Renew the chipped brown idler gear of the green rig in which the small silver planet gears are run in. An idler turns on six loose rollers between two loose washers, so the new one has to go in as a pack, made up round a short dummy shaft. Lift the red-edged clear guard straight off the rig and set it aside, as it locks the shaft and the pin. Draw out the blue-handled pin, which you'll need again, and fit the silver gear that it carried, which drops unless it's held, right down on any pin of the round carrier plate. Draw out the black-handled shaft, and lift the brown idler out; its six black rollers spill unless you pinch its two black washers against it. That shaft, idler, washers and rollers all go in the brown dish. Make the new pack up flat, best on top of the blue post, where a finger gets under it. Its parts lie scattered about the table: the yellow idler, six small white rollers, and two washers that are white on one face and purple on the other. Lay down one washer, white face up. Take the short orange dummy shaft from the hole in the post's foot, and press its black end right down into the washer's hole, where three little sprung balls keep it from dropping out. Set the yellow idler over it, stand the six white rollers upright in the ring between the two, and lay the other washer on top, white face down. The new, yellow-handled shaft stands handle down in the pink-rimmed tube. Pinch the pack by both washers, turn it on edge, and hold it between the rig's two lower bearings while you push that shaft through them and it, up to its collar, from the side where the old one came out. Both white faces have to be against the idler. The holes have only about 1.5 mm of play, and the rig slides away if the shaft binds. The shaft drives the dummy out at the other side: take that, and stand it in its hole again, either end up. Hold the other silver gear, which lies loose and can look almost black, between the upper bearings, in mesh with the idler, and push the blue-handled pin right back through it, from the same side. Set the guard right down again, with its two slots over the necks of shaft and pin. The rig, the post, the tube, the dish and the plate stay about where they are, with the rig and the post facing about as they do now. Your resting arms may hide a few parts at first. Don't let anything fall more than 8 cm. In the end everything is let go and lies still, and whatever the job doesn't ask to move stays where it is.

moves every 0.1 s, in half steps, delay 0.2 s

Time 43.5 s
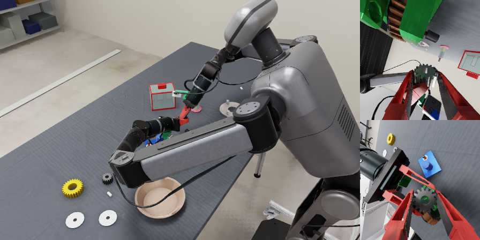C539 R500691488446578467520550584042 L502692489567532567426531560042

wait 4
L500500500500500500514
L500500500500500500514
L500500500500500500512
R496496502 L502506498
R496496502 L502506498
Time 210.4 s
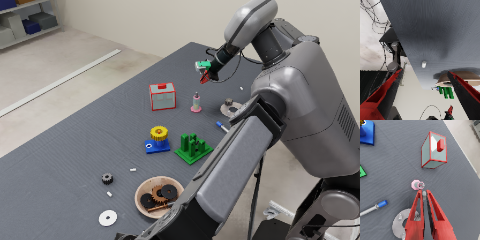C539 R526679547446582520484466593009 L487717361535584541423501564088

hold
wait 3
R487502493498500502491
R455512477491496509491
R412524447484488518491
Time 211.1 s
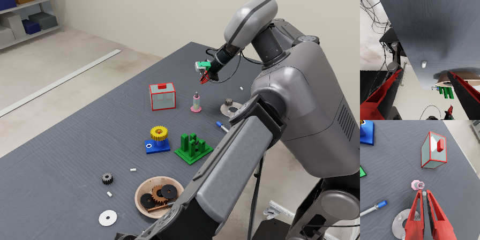C539 R525679547445581520484467593009 L487717361535584541423501564088

R379536418478484524491
R361544388473480529491
R357548360469476529491
R365548341467472530491
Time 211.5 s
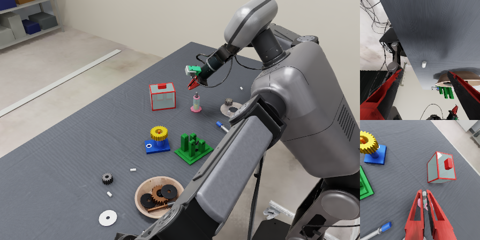C539 R507684536433574506482475595009 L487717361535584541423501564088

R381542330467470528491
R405538329468472523491
R429528345472476519491
R454520372477480514491
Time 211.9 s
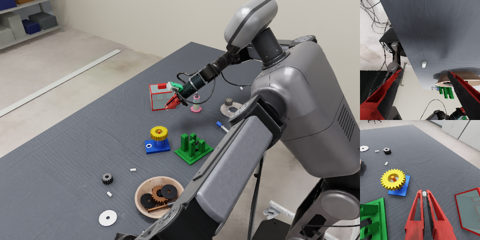C539 R480692504419553475466493594009 L487717361535584541423501564088

R473510420487488509491
R488506465496494504491
R495502492
hold
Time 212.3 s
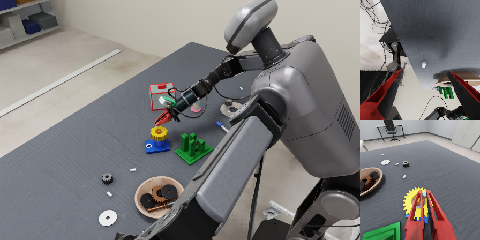C539 R474695486419544462458500591009 L487717361535584541423501564088

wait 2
R498502500
R498504500
R500506498
R500506496
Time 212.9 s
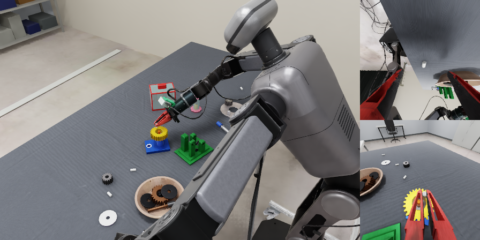C539 R473695486419544462457500590009 L487717361535584541423501564088

R500506496
R500506496
R500506498498500502491
R500504496
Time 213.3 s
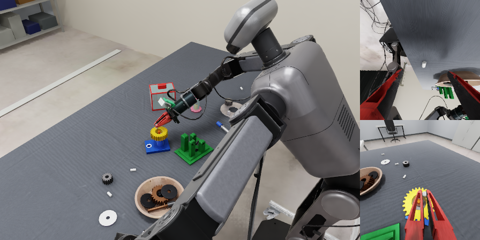C539 R473697486419544462457500590009 L487717361535584541423501564088

R500504498
hold
hold
hold
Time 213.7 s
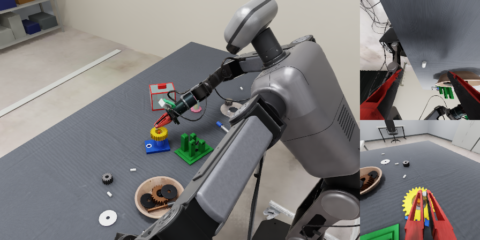C539 R473697486418543462457500590009 L487717361535584541423501564088

R500502500
R502504500
R502506502
R500506502
R500508502
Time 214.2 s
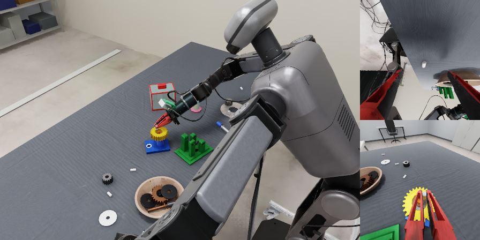C539 R473698486418543461457500590009 L487717361535584541423501564088

R500508500
R502508498
R500504498
R500504498
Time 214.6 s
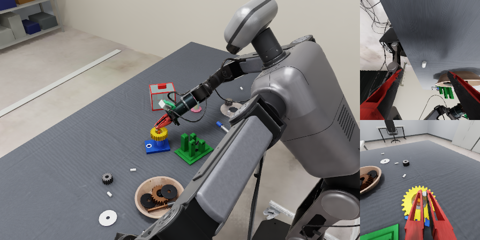C539 R473699486418543461457500590009 L487717361535584541423501564088

R500506500
R500508498
R500506500
hold
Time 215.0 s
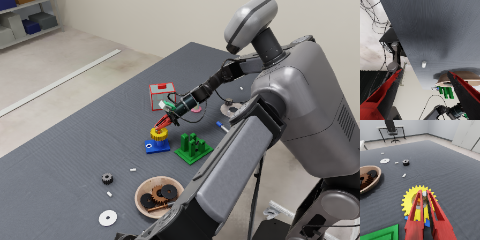C539 R473700486418543462457500590009 L487717361535584541423501564088

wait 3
R500504502500500502491
R502506504
R503508506500502502514
R501504506500502500509
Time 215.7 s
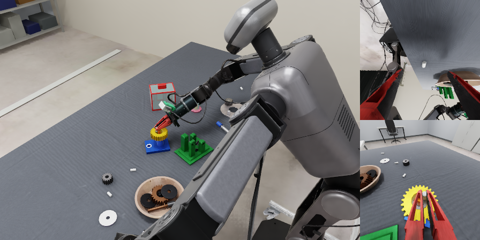C539 R473700486418542461457499590009 L487717361535584541423501564088

R502502504500500500506
R500502504
R500502504
R500502504
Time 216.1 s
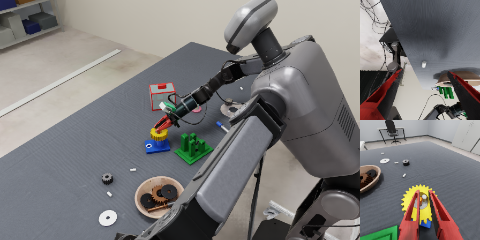C539 R473701485418541461457499590018 L487717361535584541423501564088

R500490502500502498511
R500478502500500500511
R500466500500500500507
R498464504
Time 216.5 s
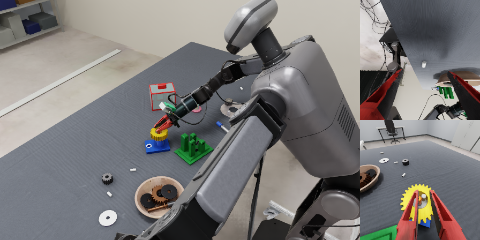C539 R474701485418542462457500590025 L487717361535584541423501564088

R498478504
R499492506
R499496506
R499496506
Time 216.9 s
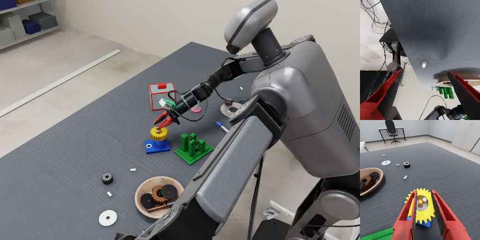C539 R474696485418542461457499590029 L487717361535584541423501564088

R499496506
R498496504
R498496504
hold
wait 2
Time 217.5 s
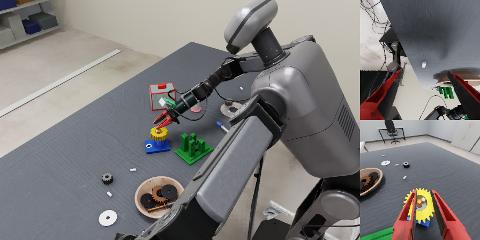C539 R473696486418542462458499591029 L487717361535584541423501564088

hold
L505518506
L514552517500502500500
L522564522
L522540518502504496500
L513514507
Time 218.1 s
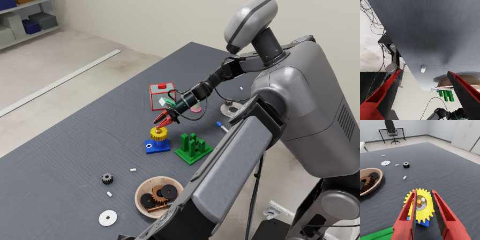C539 R473696486418542462458499591029 L488724363534585541423500564088

L504504502
hold
hold
L502502498500502500460
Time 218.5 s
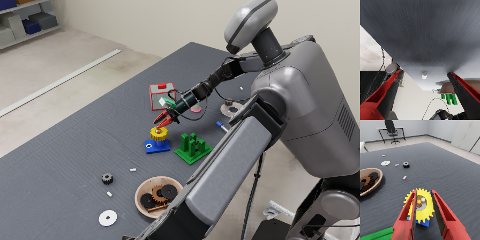C539 R473696486418542462458499591029 L489726364536584541424500565088

L502500498500502500460
L500500500498500500460
L500500500498500500460
L500500500500502500460
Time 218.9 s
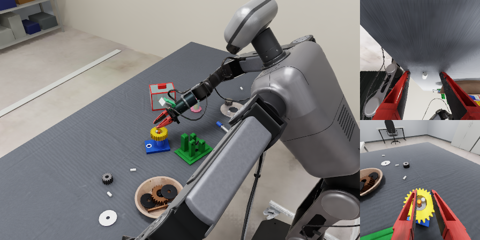C539 R473696486418542462458499591029 L489726364535584541424500565050

L502500500500500500472
L500500502500500500491
L502500500500500500491
L500500500500500500492
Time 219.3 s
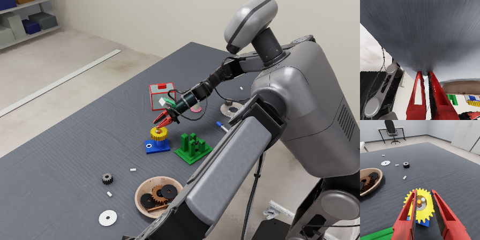C539 R473696486418542462458499591029 L489726364536584541424501565009

L500488500
L500476500
L498468502
L492470499
L492482501
L494492501
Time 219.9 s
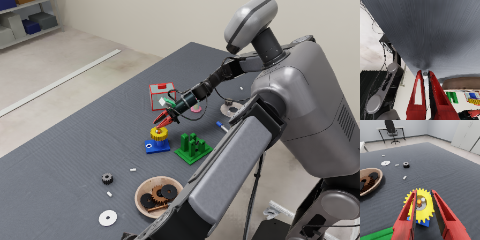C539 R473696486418542462458499591029 L490723364537584541424501565009

L496496500
L496496500
L496496502
L496496500
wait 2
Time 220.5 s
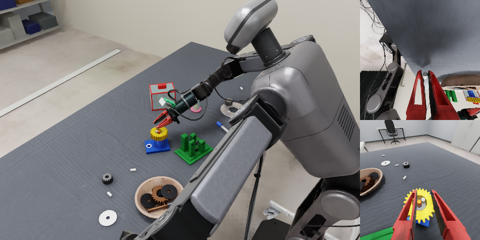C539 R473696486418542462458499591029 L490721364536584541424501565009

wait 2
R504500504502498502500
R514498517510496503500
R528494537519494506500
R540488556527494507500
R552484573535494508500
R563480580541492510500
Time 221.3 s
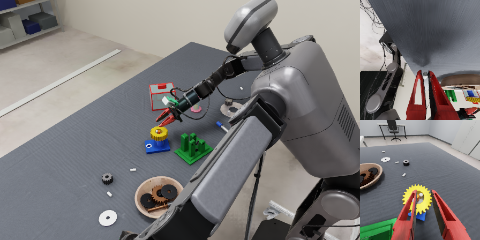C539 R478695491418544463454487588029 L489721364536584541424501565009

R573478583545490509500
R579474582545488507500
R583470578545488507500
R582470572545488507500
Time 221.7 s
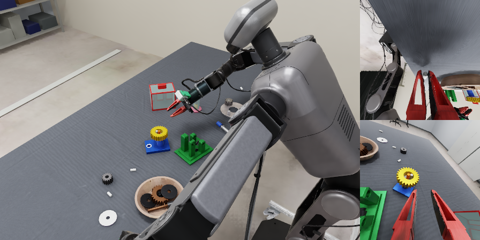C539 R492690505418548470448458574029 L489721364536584541424501565009

R579472562541488504500
R572474551536490502500
R561476540532492503500
R547482527523494504500
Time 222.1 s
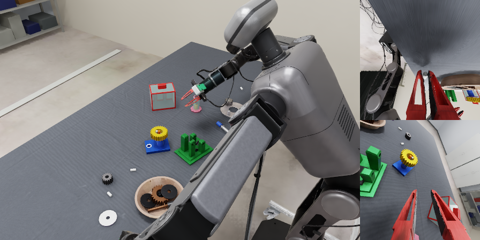C539 R507684516418553478444436553029 L489721364536584541424501565009

R528488517512496503500
R511496511506498501500
R502498504
hold
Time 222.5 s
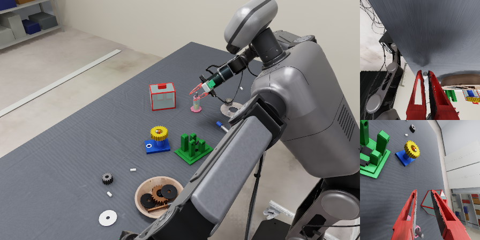C539 R514682520418554481443430544029 L489721364536584541424501565009

hold
hold
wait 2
R501504506504502498500
R507516525510502497500
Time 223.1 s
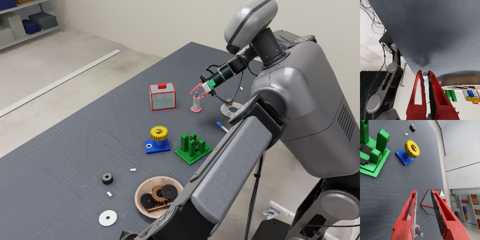C539 R514682520418554481443430544029 L489721364536584541424501565009

R515532551519504492500
R529552581529508487500
R545568606536510480500
R563578624541510473500
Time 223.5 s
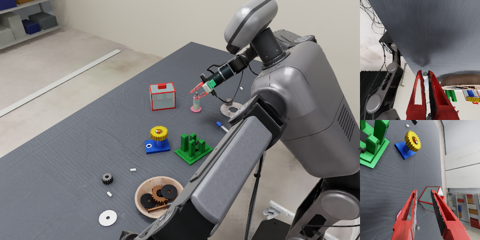C539 R515685526419558487442427536029 L489721364536584541424501565009

R583584636545510467500
R602584644548508463500
R622580644548506457500
R638574642545504451500
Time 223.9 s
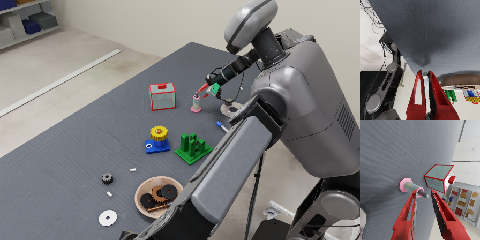C539 R527699550431571511430430515029 L489721364536584541424501565009

R649564637541502447500
R656554626537500448500
R659540612533500448500
R653530596527500449500
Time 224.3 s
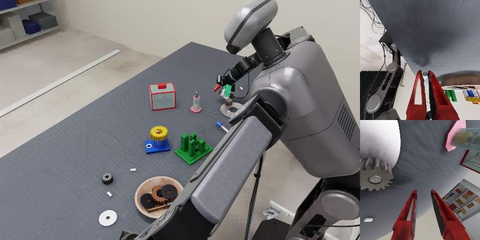C539 R553711577456583536411455494029 L489721364536584541424501565009

R637520580521500454500
R617512562516500462500
R591508543509500471500
R559504526504502481500
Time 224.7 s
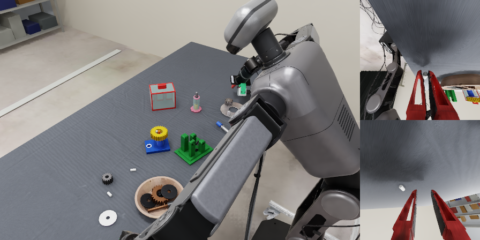C539 R580716595483584551402489486029 L489721364536584541424501565009

R529504511503502492500
R512504503
R506504499
R504504502
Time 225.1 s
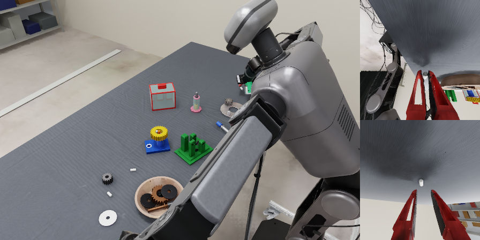C539 R589717600492584553401499486029 L489721364536584541424501565009

R504504502
R504504500
R502502500
hold
hold
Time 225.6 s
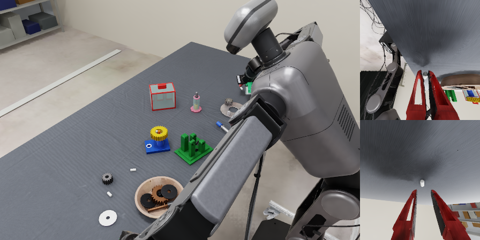C539 R590717600492584554401500486029 L489721364536584541424501565009

hold
L498496516507508505492
L492480557520530518492
L482456611536558538492
L474428654550582559492
L475400682560598576492
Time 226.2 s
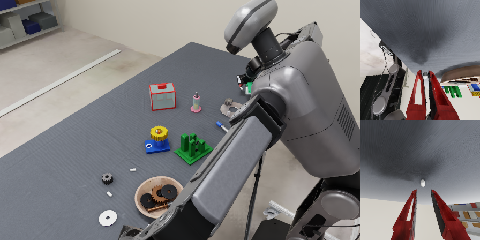C539 R590717600493584554401500486029 L489718370534584543435488575009

L479378685561602586492
L486366670558596590492
L495368645551586587492
L503386608540566572492
